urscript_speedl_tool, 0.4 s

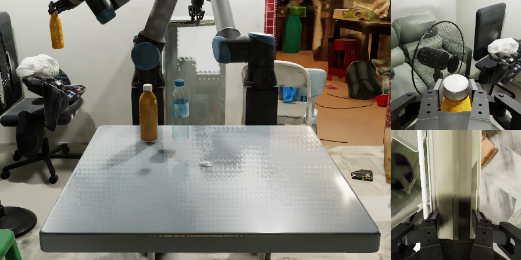R -4 313 3114, -12 98 13, 58 18 -79, 41. L -600 178 2289, -69 41 60, 65 0 76, 33. Camera 562, 0 30 95, 100 1 0

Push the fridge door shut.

speedl(in_tool([0.000, -0.032, 0.006, 0.00, 0.03, 0.15]), a=5) # right
rq_move(133) # right
speedl(in_tool([-0.088, -0.211, -0.179, 0.77, 0.01, -0.34]), a=5) # left
rq_move(254) # left
